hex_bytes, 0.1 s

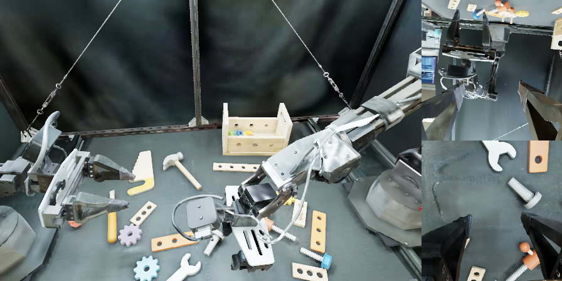R 40 476 239, -29 96 -2, -18 -4 98, 61. L -154 349 286, 98 18 7, -9 8 99, 61. Camera 551, 0 63 77, 100 0 0

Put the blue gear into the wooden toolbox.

8A181D8308137EC7BF00078B7F97B380A7897FF000
